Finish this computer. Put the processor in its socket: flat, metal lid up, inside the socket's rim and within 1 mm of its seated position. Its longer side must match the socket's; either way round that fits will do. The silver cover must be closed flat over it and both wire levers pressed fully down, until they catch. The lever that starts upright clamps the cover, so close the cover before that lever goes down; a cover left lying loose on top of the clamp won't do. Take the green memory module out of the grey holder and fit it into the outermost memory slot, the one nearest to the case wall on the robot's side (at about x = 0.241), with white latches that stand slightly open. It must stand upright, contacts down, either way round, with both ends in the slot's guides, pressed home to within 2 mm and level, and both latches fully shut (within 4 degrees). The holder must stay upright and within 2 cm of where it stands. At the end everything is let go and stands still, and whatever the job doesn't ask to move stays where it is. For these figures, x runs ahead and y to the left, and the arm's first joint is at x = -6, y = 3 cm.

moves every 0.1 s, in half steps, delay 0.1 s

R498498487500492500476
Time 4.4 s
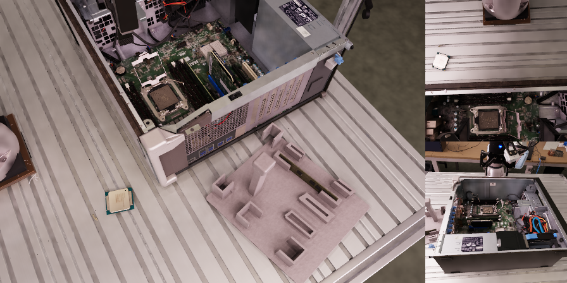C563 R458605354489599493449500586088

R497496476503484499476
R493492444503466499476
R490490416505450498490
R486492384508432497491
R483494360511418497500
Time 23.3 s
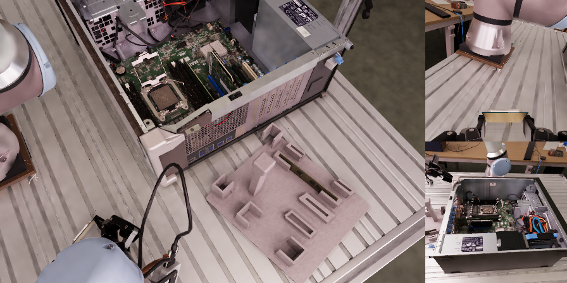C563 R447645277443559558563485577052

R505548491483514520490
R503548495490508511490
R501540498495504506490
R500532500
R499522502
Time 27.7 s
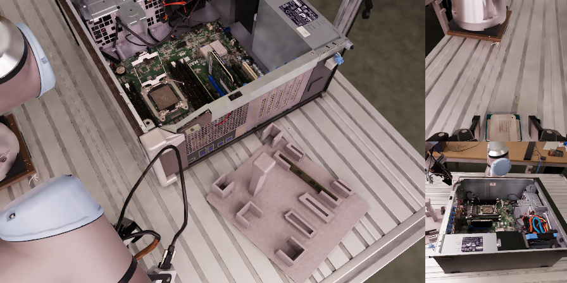C563 R448650275457581540568501573064

R508506493444498439500
R509506491440500437500
R508504493446502443500
R508504493453504448500
R505502496463504458500
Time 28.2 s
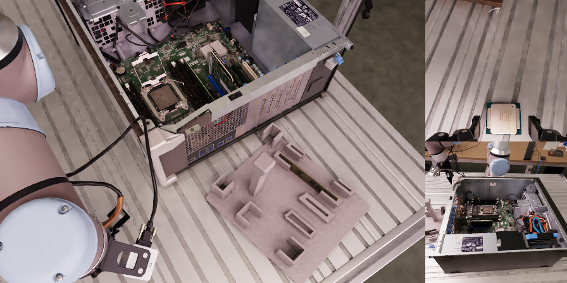C563 R449651273484598514568501573064

R504502497472502467500
R501500498482502479500
R501500498489500487500
R500500500494500495500
hold
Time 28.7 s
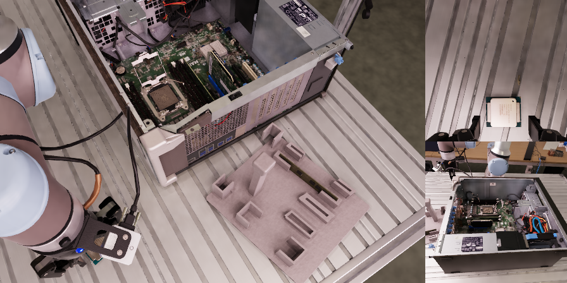C563 R450651273499600501569500572064

hold
hold
hold
hold
hold
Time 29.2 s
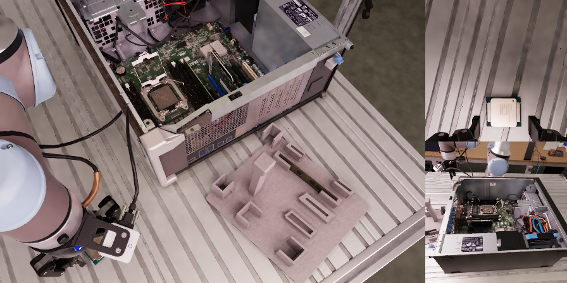C563 R450651273500600499569500572064

hold
R498508504
R494516508
R493528510500498500500
R491536509
R493536505
R495532504
R497522501
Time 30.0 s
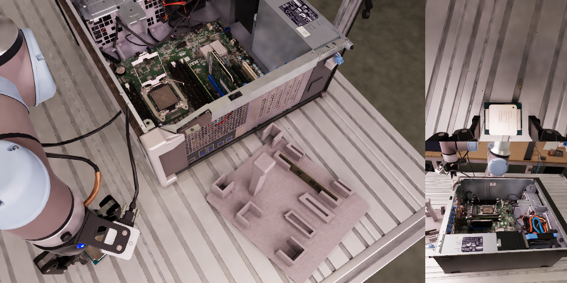C563 R449655274500600499569500573064

R497514501
R498508499
R500504500
hold
hold
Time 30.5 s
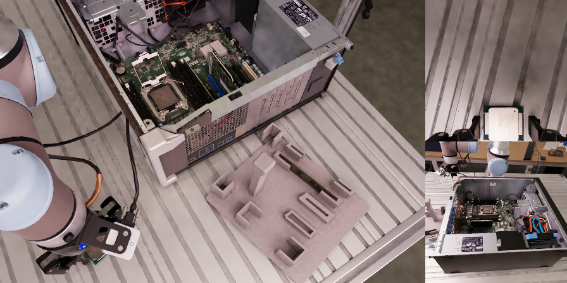C563 R449657274500600499569500573064

hold
hold
R500500500500500500460
R500500500500500500460
R500500500500500500460
hold
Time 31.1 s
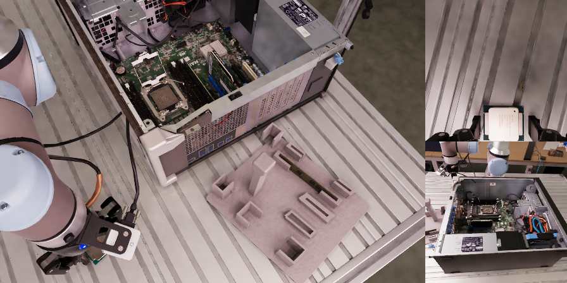C563 R449657274500600499569500573057

R500500500500500500460
R499500502500500500460
R499500502500500500460
hold
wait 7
R500500500502500501514
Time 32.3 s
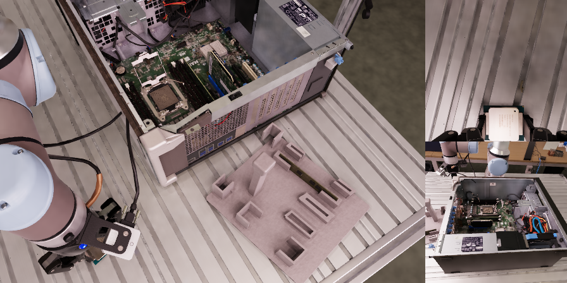C563 R449657274500600499569500573049

R500500500502500501510
R500500500502500501510
R500500500500500500510
R500500500500500500505
hold
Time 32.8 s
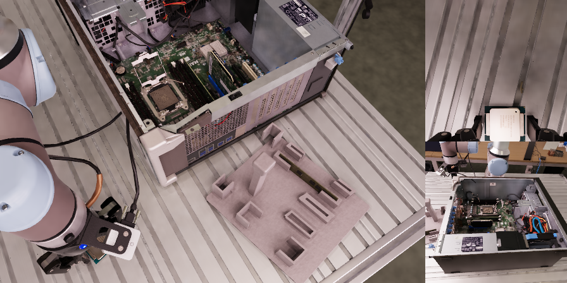C563 R449657274500600500569500573060

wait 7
R498500499
hold
hold
hold
hold
hold
R501500503
R503500504
R503500504
R503500504
hold
hold
hold
hold
hold
R498498499
hold
hold
hold
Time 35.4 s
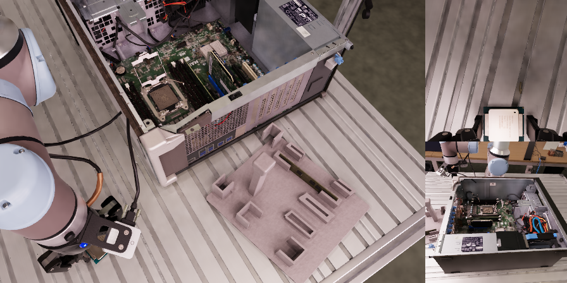C563 R449657275500600500569500573059

hold
hold
hold
R500500500500500500460
R502500501500500500460
R502500501500500500460
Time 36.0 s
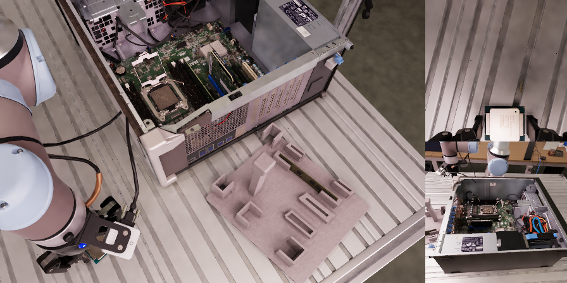C563 R449657275500600500569500573059

hold
R502500501500500500460
R500500500500500500460
R500500500500500500460
hold
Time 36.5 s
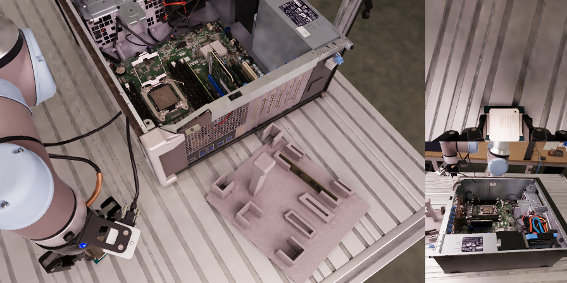C563 R449657275500600500569500573048

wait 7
R500502500500500500514
hold
hold
hold
hold
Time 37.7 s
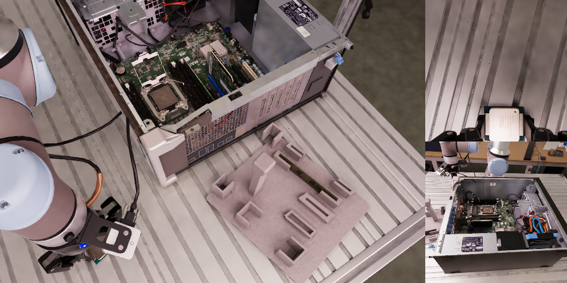C563 R449657275500600500569500573057

R500500500500500500489
R500500500500500500489
R500500500500500500489
hold
hold
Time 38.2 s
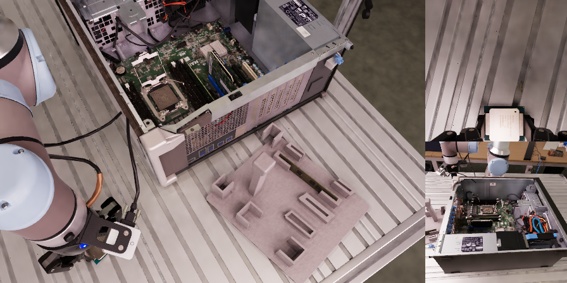C563 R449657274500600500569500573051

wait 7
R500502500
hold
hold
hold
hold
hold
R499500502500500500460
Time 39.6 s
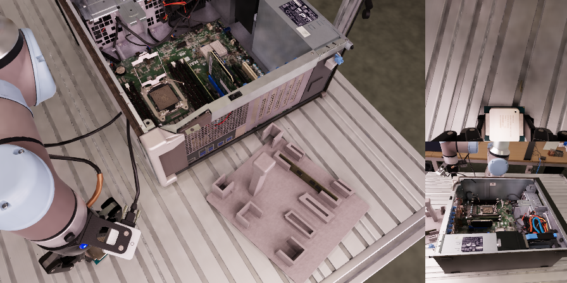C563 R449657274500600499569500573051

R499500502500500500460
R499500502500500500460
hold
R499496502502500501460
R500496500500500500460
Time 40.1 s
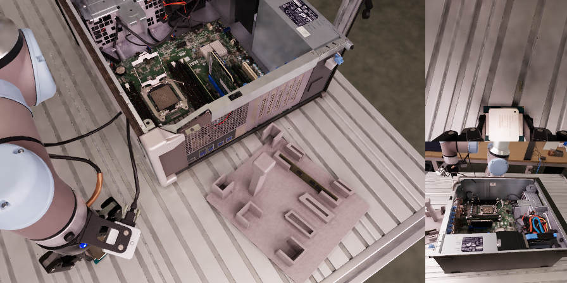C563 R449657275500600500569500573049

R500496500500500500460
hold
hold
hold
hold
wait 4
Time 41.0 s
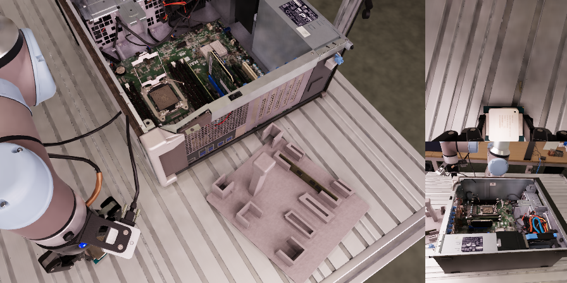C563 R449657275500600500569500573049

R500500500500500500514
R500500500500500500507
R500500500500500500507
R500500500500500500507
hold
